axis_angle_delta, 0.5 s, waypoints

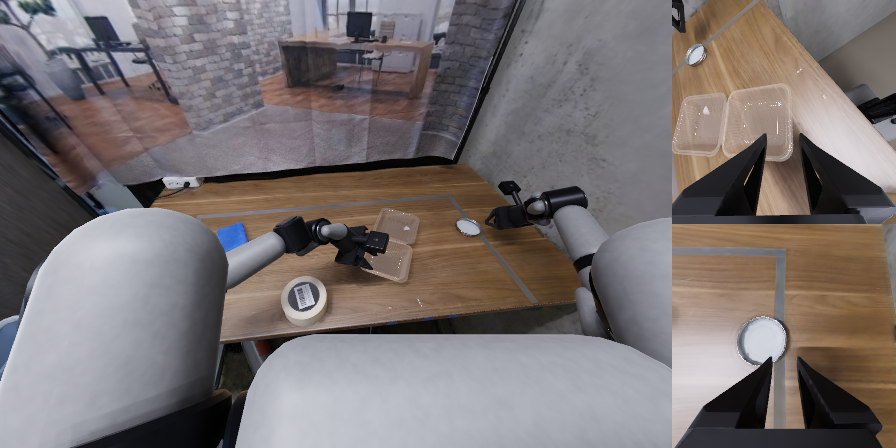R 577 -472 67, 56 7 -82, 13 -99 1, 30. L 400 -38 94, -5 -67 -74, -89 37 -27, 38. Base. Camera 66 59 574, 70 0 -71, 0 -100 0

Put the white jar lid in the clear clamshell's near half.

right position: 3.0 -0.7 -2.1; rotation: 0.57 -0.35 -0.74 0.4; gripper: 3.0
left position: 0.0 -2.4 -1.7; rotation: 0.07 0.28 -0.96 0.2; gripper: 4.0
base: 0.0 0.0 0.0
